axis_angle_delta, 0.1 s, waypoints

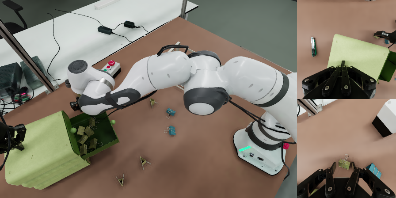R 714 -71 20, 22 11 -97, -25 -95 -17, 61. L 582 196 234, 0 -1 -100, -1 -100 1, 0. Camera 153 3 780, 40 -39 -83, -70 -72 0

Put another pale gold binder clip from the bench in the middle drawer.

right position: 0.1 0.1 0.0; rotation: 0.37 -0.90 0.24 0.2; gripper: 2.0
left position: 0.0 0.0 -0.9; rotation: -0.20 0.98 -0.06 0.3; gripper: 0.0
